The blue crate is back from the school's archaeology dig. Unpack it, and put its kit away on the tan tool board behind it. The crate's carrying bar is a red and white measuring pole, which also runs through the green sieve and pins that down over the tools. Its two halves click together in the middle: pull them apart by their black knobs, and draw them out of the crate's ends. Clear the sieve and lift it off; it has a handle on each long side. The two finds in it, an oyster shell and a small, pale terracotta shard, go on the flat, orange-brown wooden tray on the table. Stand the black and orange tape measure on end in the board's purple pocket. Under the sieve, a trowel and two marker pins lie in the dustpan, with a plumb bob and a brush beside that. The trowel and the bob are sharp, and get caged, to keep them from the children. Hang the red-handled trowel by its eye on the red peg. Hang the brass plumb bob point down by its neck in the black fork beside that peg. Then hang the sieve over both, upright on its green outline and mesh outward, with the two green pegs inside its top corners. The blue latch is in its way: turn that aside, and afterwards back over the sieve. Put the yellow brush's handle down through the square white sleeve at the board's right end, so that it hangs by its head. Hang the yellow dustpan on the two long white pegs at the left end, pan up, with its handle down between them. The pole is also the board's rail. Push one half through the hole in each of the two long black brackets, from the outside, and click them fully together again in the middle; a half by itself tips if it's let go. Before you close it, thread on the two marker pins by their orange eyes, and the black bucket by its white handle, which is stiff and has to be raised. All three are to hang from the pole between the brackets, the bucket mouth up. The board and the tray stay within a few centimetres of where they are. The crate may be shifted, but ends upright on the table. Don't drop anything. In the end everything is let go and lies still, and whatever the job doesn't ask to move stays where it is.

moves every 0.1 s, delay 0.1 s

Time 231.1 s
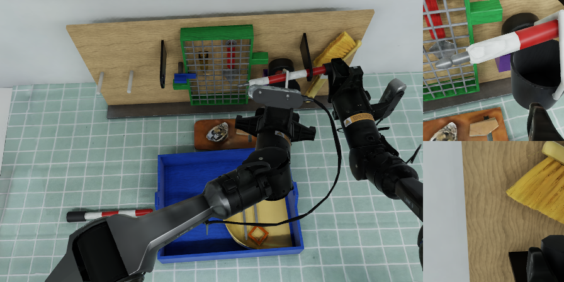C563 R560655373487509599501600491024 L528660346517558580598499481026

L468564459461491502500
L471556454461492501500
L475549448461493500500
L481540442461495498500
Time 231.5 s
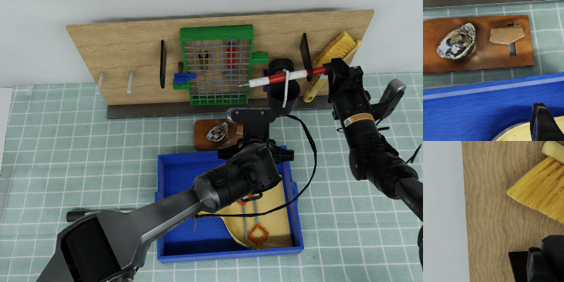C563 R560655373487509599501600491024 L518679333508586551600495493024

L485533438461496497500
L490526442465497496500
L494522448469498495500
L497522466481499496500
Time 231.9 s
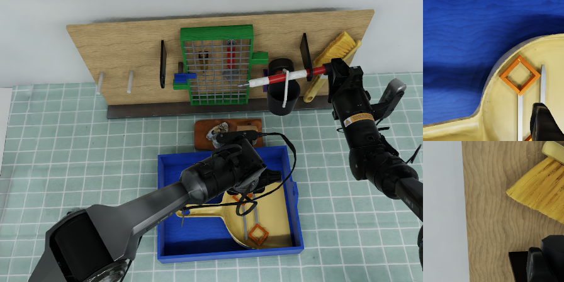C563 R560655373487509599501600491024 L513690316510598514599490503024

L499524480490500498500
L500517491496500499500
L501509497
L500505497
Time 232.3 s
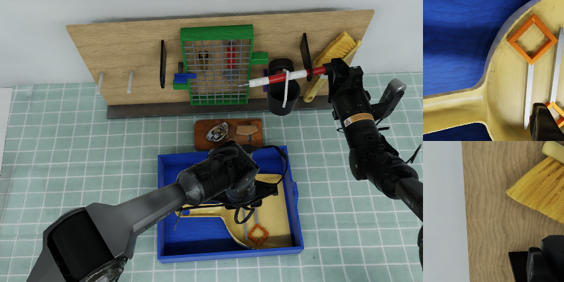C563 R560655373487509599501600491024 L513695309512599503599488505024

L500505497
L499505497
L499505497
L499505497
L500505497
L500505497
L500505497
L500505497
L500505496
L499504497
L499503498
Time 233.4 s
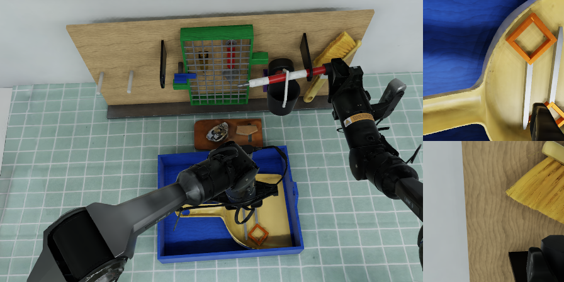C563 R560655373487509599501600491024 L513695309513599503599487505024

L499503498
L500502499
L500502499
L500502499
L500502499
L500502499
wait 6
L499513499497500504500
L500526499495499507500
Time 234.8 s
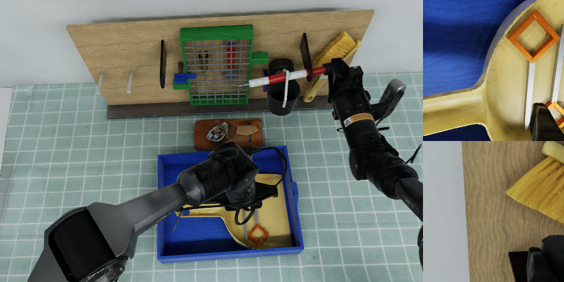C563 R560655373487509599501600491024 L513697309512599502599488505024

L500535499493499510500
L500536499492499511500
L499522499494499507500
L499508500497499504500
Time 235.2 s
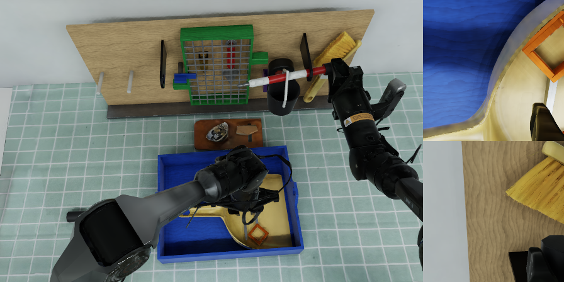C563 R560655373487509599501600491024 L513708308503600494600498505024

hold
L501495501
L500496500
L499496500
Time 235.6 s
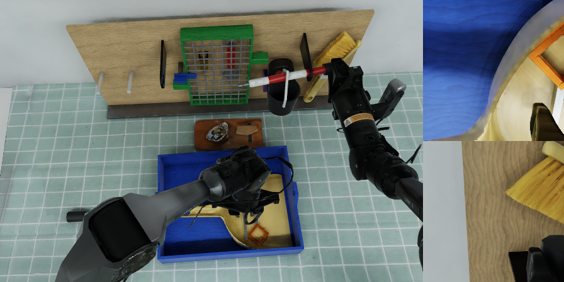C563 R560655373487509599501600491024 L513710308501600493600499505024

L499497500
L500497501
L500497501
L500497500
L500497500
L499498500
L499498501
L499498501
L500497500
L500497500
L500497500
L499498501
L499498501
L500498501
L500498500
L500498500
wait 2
L499498501
L499504500
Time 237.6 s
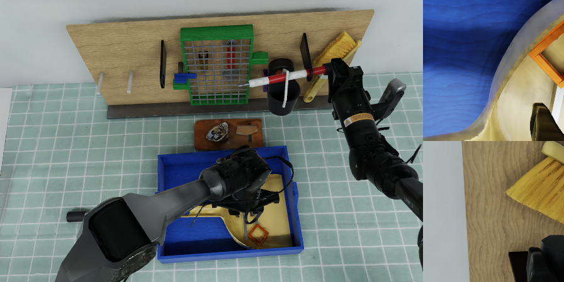C563 R560655373487509599501600491024 L513709308501600493600500505024

L499510499
L500509499
L499508499
L500505500
